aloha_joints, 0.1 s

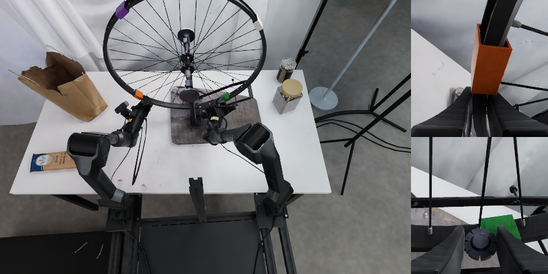R joints 46 117 -58 73 -59 -66, 435 -107 150, 94 -20 -27, -5 -87 50, 28. L joints -11 102 -32 3 -55 -46, 432 224 181, 97 -19 -17, -2 -72 70, 13. Camera -192 -48 1021, 46 1 -89, -2 -100 -2
[-0.192, 1.773, -0.555, 0.054, -0.966, -0.808, 0.13, 0.800, 2.049, -1.014, 1.274, -1.034, -1.157, 0.28]

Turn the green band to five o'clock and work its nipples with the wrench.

[-0.192, 1.773, -0.555, 0.054, -0.966, -0.808, 0.09, 0.785, 2.033, -0.997, 1.247, -0.993, -1.157, 0.00]
